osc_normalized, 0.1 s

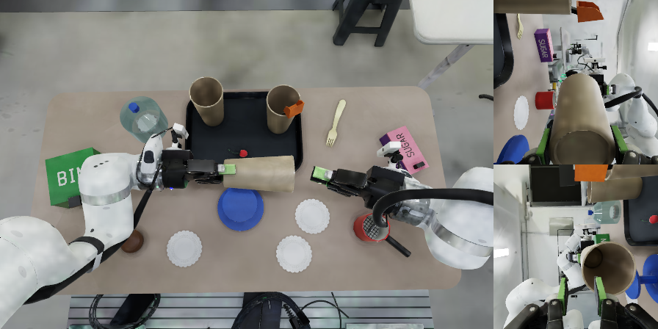R 457 -167 222, 33 94 -8, -1 -8 -100, 36. L 473 18 172, -2 -100 0, 1 0 100, 69. Camera 314 -17 875, 25 1 -97, -1 -100 -1

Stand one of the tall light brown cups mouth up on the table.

[0.015, 0.063, -0.006, 0.000, 0.000, 0.000, 0.16, 0.000, -0.003, 0.000, 0.000, 0.000, 0.000, 0.33]
